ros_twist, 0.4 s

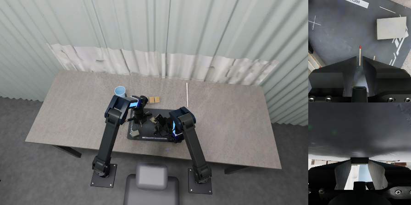R 364 -3 15, 55 65 -53, -77 64 0, 32. L 340 104 28, -19 -6 -98, -33 94 1, 11. Camera -100 -21 1161, 48 3 -88, 6 -100 0

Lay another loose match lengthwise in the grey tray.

right_twist: {linear: {x: 0.000, y: 0.000, z: 0.000}, angular: {x: 0.00, y: 0.00, z: 0.00}}
right_gripper: {position: 0.021}
left_twist: {linear: {x: -0.002, y: 0.005, z: -0.012}, angular: {x: 0.02, y: -0.04, z: -0.04}}
left_gripper: {position: 0.011}
